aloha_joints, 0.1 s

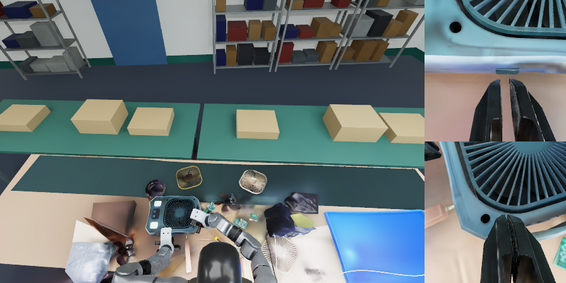R joints -65 -4 46 27 22 48 28, 310 125 63, 20 66 -72, 96 -27 1, 0. L joints -32 89 -78 -24 -92 -15 33, 252 244 30, 69 5 -72, 7 -100 1, 6. Camera -61 10 1081, 67 3 -74, 2 -100 -2
[-0.550, 1.551, -1.360, -0.421, -1.612, -0.259, 0.571, 0.08, -1.142, -0.069, 0.804, 0.472, 0.385, 0.844, 0.495, 0.00]

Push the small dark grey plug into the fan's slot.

[-0.510, 1.583, -1.376, -0.465, -1.577, -0.302, 0.575, 0.00, -1.136, -0.072, 0.810, 0.472, 0.389, 0.871, 0.497, 0.00]
